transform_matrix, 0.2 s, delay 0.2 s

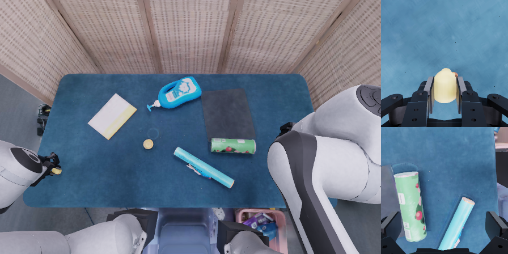R 324 -256 316, -1 1 -100, -100 2 1, 85. L 204 603 61, -2 3 -100, -89 45 3, 21. Camera 161 -2 875, 36 5 -93, 13 -99 0
right matrix: -0.019 -1.000 -0.011 0.324 -1.000 0.019 0.008 -0.256 -0.008 0.011 -1.000 0.316; gripper: 0.085
left matrix: -0.453 -0.891 -0.024 0.204 -0.892 0.452 0.025 0.603 -0.012 0.033 -0.999 0.061; gripper: 0.021

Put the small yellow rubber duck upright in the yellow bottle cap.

left matrix: -0.452 -0.892 -0.011 0.265 -0.892 0.452 0.002 0.475 0.003 0.010 -1.000 0.092; gripper: 0.000
